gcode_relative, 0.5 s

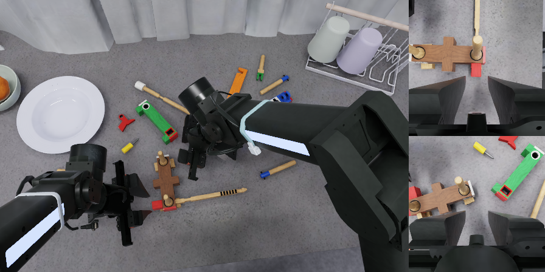R 404 -22 87, 18 39 -90, 91 -42 0, 35. L 307 89 68, -6 -46 -88, -100 9 2, 33. Camera 157 6 756, 36 -11 -92, -29 -96 1

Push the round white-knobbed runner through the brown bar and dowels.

T1 G91 G1 X57.1 Y-20.0 Z-8.5 A-1.2 B0.2 C-11.5 S35.4
T2 G91 G1 X0.0 Y0.0 Z-0.2 A0.0 B0.0 C-0.1 S34.2
